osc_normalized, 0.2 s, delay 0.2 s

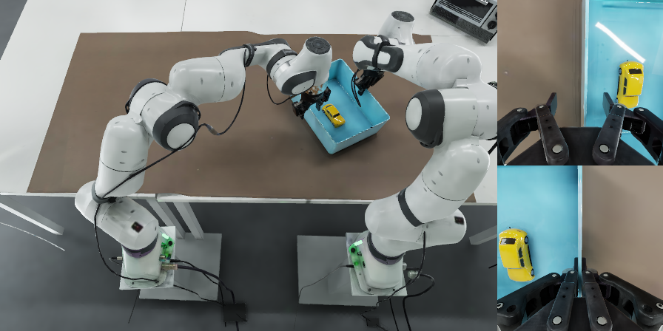R 565 -375 71, -5 9 -99, 48 -87 -11, 5. L 447 -167 99, 4 -8 -100, 48 -87 9, 65. Camera -285 21 1152, 44 2 -90, 3 -100 -1

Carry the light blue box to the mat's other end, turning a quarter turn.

[0.000, 0.000, 0.000, 0.000, 0.000, 0.000, 1.00, -0.003, -0.001, -0.008, -0.006, -0.001, 0.000, 0.44]
